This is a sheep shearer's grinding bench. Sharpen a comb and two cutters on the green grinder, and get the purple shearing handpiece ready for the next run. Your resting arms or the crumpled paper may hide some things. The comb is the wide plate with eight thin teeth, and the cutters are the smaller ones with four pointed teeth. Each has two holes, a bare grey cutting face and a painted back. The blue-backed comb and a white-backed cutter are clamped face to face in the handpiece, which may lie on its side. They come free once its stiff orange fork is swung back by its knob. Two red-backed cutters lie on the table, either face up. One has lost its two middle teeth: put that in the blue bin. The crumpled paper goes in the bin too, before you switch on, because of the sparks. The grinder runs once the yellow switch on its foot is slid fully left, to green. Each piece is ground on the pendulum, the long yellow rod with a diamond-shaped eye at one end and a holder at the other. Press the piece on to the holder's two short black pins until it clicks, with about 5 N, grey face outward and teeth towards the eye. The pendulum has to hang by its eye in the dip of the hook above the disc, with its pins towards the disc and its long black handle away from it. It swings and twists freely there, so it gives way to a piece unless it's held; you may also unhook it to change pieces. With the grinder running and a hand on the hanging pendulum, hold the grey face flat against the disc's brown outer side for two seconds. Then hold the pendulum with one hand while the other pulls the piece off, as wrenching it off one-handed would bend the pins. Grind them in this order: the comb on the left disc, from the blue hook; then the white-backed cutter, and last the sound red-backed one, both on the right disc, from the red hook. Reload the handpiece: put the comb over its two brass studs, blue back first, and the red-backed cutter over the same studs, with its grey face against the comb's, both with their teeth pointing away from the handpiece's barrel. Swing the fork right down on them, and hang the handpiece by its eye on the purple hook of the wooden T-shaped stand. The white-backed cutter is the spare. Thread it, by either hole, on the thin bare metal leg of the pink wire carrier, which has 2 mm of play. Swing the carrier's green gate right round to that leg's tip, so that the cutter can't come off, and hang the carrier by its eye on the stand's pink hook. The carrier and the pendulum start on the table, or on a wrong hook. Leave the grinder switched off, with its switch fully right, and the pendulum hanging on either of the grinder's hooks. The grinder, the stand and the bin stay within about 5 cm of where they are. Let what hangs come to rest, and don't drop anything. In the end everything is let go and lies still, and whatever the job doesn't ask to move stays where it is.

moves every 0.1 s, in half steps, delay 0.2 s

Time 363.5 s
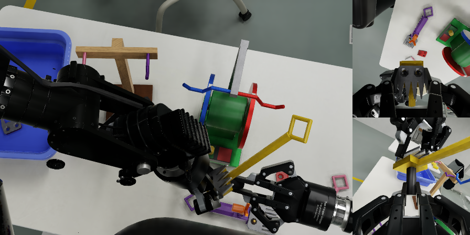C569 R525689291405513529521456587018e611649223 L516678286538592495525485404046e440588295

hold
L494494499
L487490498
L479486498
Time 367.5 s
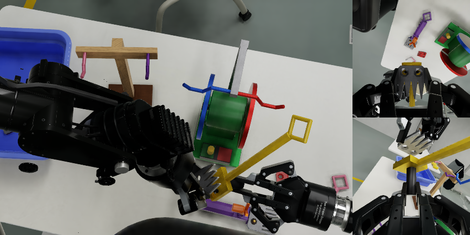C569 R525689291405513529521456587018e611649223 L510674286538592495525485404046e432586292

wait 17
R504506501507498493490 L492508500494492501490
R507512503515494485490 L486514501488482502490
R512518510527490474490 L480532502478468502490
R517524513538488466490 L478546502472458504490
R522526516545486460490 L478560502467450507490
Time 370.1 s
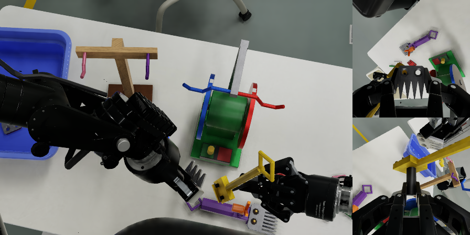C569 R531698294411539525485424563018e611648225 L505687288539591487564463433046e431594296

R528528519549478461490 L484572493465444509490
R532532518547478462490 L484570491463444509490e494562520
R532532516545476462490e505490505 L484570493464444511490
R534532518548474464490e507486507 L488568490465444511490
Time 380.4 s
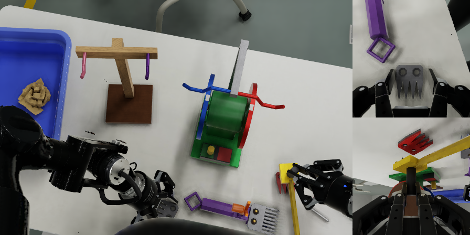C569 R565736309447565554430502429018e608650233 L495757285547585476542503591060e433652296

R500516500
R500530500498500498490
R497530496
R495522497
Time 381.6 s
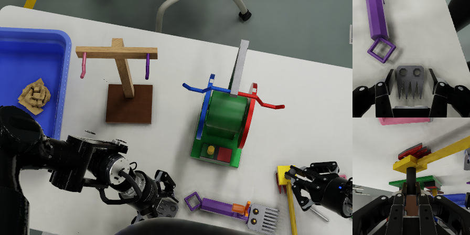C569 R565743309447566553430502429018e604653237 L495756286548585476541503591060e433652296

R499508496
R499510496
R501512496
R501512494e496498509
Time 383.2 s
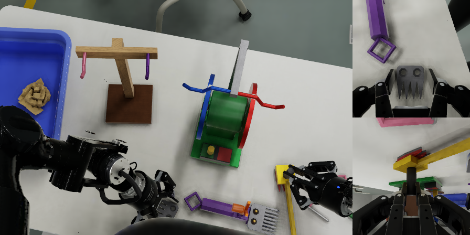C569 R565745310446565554430502429018e602654239 L495756286548585476541503591060e433652296

R502510491
R502510491
R502510491
R502510491
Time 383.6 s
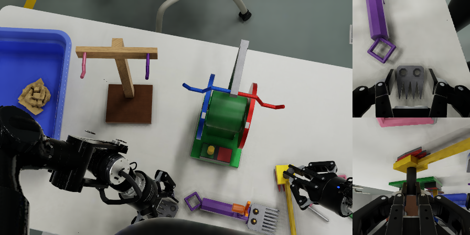C569 R565745310446565554430502429018e602654239 L495756286548585476541503591060e433652296

R502510491
R502510491
R502510491
R502510491
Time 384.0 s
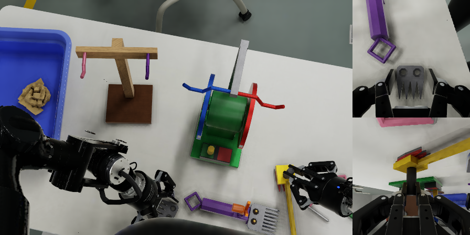C569 R565745310446565554430502429018e602654239 L495756286548585476541503591060e433652296

R502510491
R501500496 L498492500
R502488500 L496484501
R502478498 L493480506
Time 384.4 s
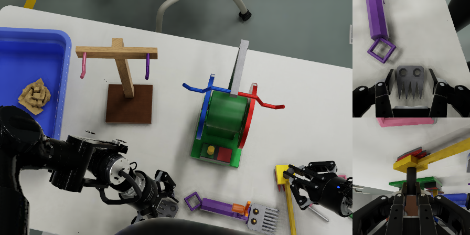C569 R565745310447565554430502429018e602654239 L495756285548585476541503591060e433652297

R506470501 L491480508
R506466501 L491478508
R506462501 L491476506
R505460503498504500490 L489468508
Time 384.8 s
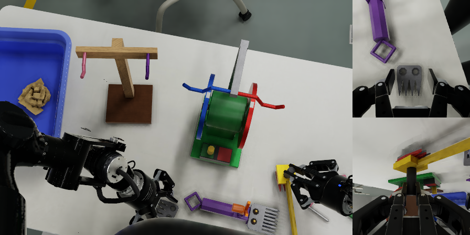C569 R564740310447566553430501428018e605650238 L495753285548584475542503591060e431649297

R505458503496508503490 L488458511
R505472503498506502490 L490472510
R506490501 L495490507
L496500503
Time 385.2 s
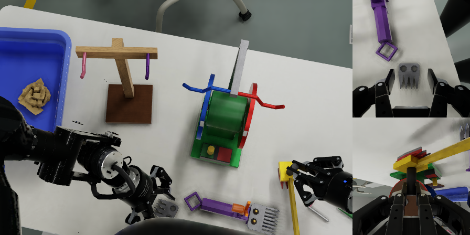C569 R564733310447566553428499430018e609646236 L493746286548584475542503591060e428644298

hold
hold
hold
hold
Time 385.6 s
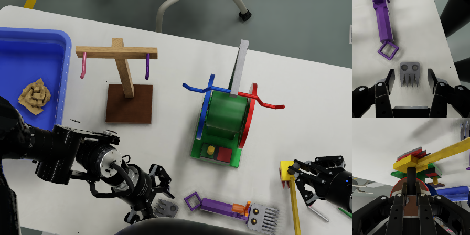C569 R565733310448566554428499431018e610645235 L493746286548584476541503591060e427643299

R500490502497508505490 L500486510506498499460
R499478504492516510490 L504472518510498498460
R499478506486526519490 L515466536521494492460
R502484508481536526490 L526466550530492486471
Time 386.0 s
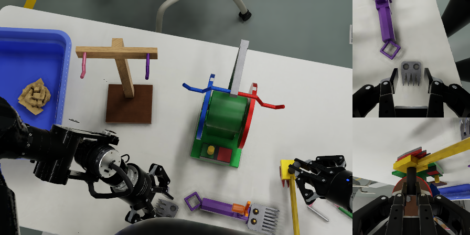C569 R565731311448566555425496434018e610644235 L493744288548585478541501591039e426642299

R502496508475540529490 L534474556536490485483
R502500508472542532490 L539480563540488484500
R502502512472544534490 L542484559541488482500
R502504510474544534490 L546488554541488482500
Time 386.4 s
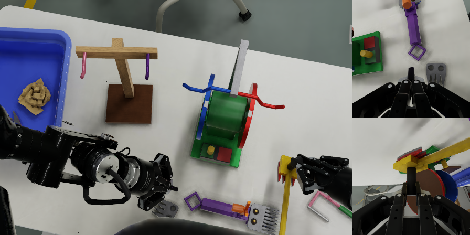C569 R566728314451565558413471459018e611644232 L499738299557582502533475591000e424641298

R504504509472542534490 L546492548540486484500
R504504507473540536490 L544494548540486484500
R504502509476538533490 L538504539534490485500
R505504505476536531490 L533514534526492489500
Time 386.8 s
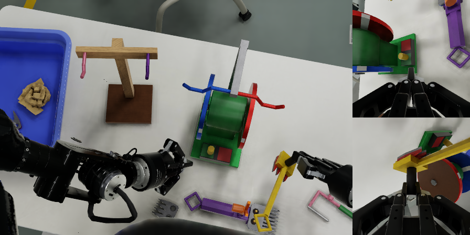C569 R568728317453564561417444495018e610647231 L507734312565569533519443580000e425648296

R505502505479530529490 L526532527517494493500
R507502505481526526490 L523544522511496496500e527556470
R507502505481526528490 L518554517e526552468
R509500504481528528490 L515564511
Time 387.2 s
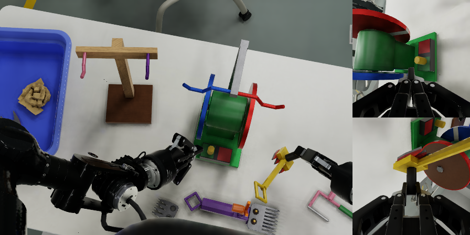C569 R570728318454564562434429525018e609649229 L513738321567556548511428569000e431657292

R513502504477532535490 L509540504
R515500503475536540490 L507512496
R515500503476536542490 L505502493
R513502502476534542490 L503502495
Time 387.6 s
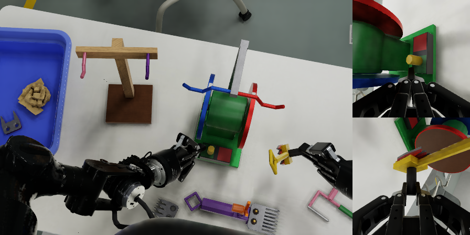C569 R574728320453562562461422549018e608651229 L515746324567556549510427568000e435664288

R507502505479530537490 L503502495
R499502506484524532490 L501502496e492508489
R483502507487518525490 Le492508489
R471502510489514518490 L496504499
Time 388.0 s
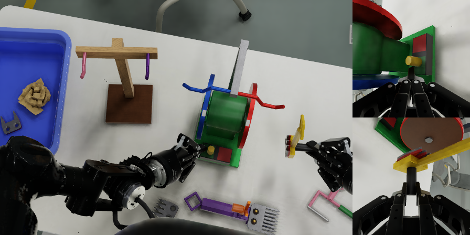C569 R576728320451559564497425566018e607653228 L516746324567555549510428568000e435664288

R460500512495508513490
R453500511496504509490
R461500508
R471498506
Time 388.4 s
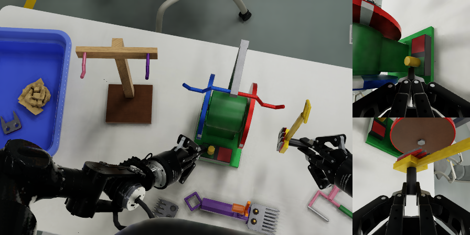C569 R572729322450557565512430571018e605656228 L515747323567556549510428569000e435665287

R487500505
R492500502
R496500501
hold
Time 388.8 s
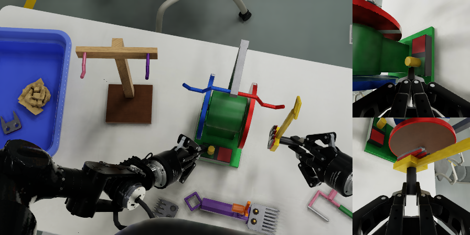C569 R567729323449557565513431571018e604657229 L515746323567556549510428568000e435665287

hold
hold
hold
hold
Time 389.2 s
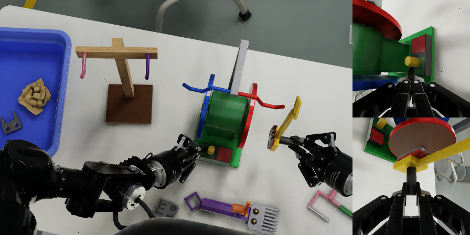C569 R567728323449557565513431571018e604657229 L515746323567556549510428568000e435665287

hold
hold
hold
hold
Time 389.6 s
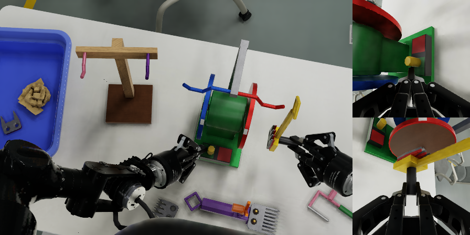C569 R567729323449557564513431571018e604657229 L515746323567556549510428568000e435665287

hold
hold
hold
hold
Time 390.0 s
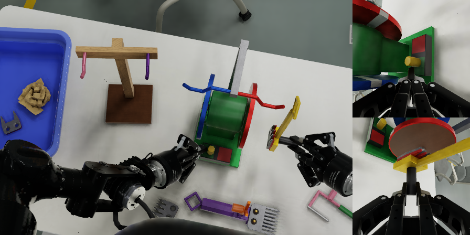C569 R567729323449557564513431571018e604657229 L515746323567556549510428568000e435665287

hold
hold
hold
hold
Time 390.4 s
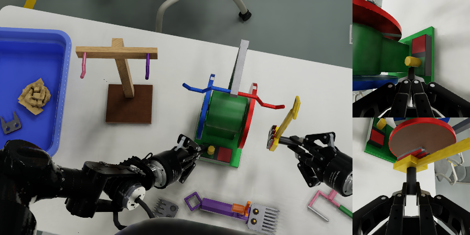C569 R567729323449557565513431571018e604657229 L515746323567556549510428568000e435665287

R500500500500502498490
R500500498499502496490
R495502497
R496506499
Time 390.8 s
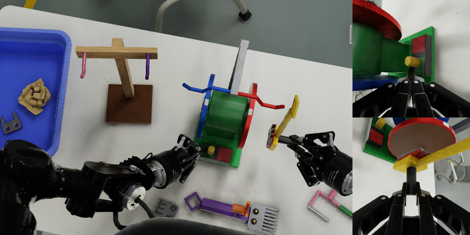C569 R566728323450557565513431571018e604657229 L515746323567556549510428568000e435665287

R490508500
R486506501
R486504503
R486504503
